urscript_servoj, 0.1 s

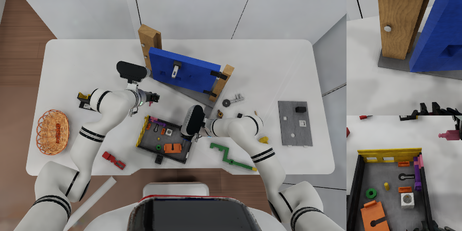R joints 20 125 -102 -78 -143 -69 128, 315 -32 24, 17 47 -87, 94 -34 -1, 8. L joints -36 -122 93 76 158 73 -188, 437 88 83, 38 -25 -89, -32 -94 13, 13. Camera 147 19 872, 25 -1 -97, -2 -100 1
servoj([0.3431, 2.1794, -1.7780, -1.3565, -2.4983, -1.2091, 2.2311]) # right
rq_move(221) # right
servoj([-0.6368, -2.1338, 1.6299, 1.3256, 2.7567, 1.2698, -3.2816]) # left
rq_move(200) # left

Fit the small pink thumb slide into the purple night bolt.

rq_move(255) # right
servoj([-0.5266, -2.2283, 1.7761, 1.3731, 2.9587, 1.1810, -3.3551]) # left
rq_move(255) # left
